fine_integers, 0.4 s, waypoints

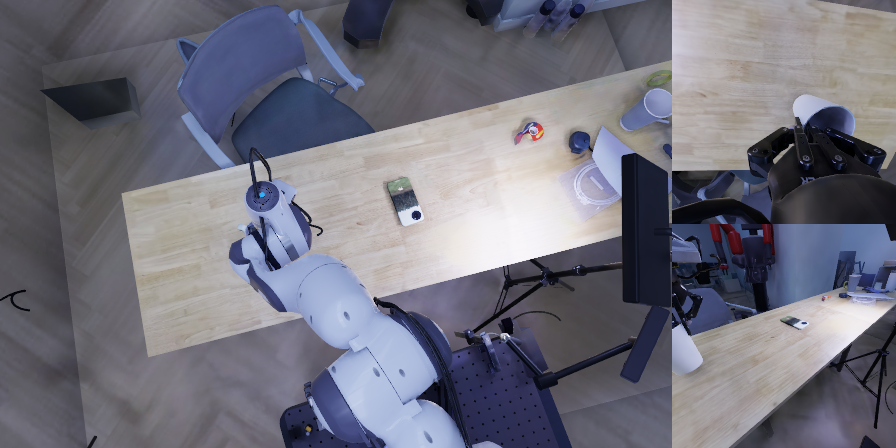R 634 186 134, -1 7 -100, 0 100 7, 8. Camera 380 95 1331, 18 -6 -98, -31 -95 0
63393,18620,13380,-19,-31262,-1106,830

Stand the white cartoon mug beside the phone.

62971,18685,15122,31,-31318,-1282,13
